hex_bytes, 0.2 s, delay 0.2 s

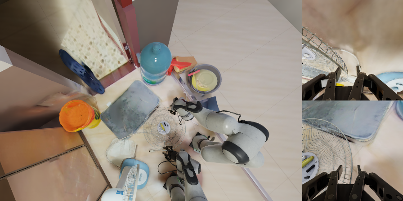R 196 1133 113, -48 88 3, 26 11 96, 45. L 123 1125 -293, -64 75 14, -10 10 -99, 45. Camera 1191, 0 99 17, 100 0 0

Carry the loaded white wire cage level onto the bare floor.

86E7E27588008008007857787E876D800800800786
